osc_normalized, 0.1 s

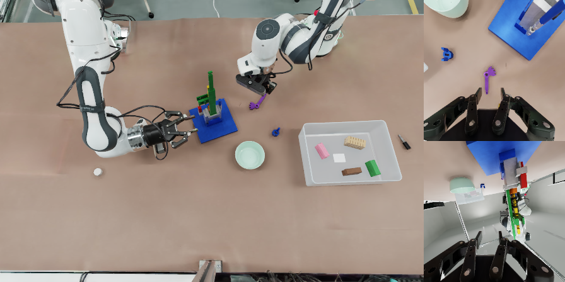R 503 -47 212, -23 97 9, -96 -24 17, 43. L 289 211 77, -1 5 -100, -54 -84 -3, 49. Camera 871 50 1022, -35 -4 -94, 0 100 -4

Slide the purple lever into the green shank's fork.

[0.000, 0.000, 0.000, 0.000, 0.000, 0.000, 0.00, 0.008, 0.007, 0.001, -0.012, -0.001, -0.010, -0.16]
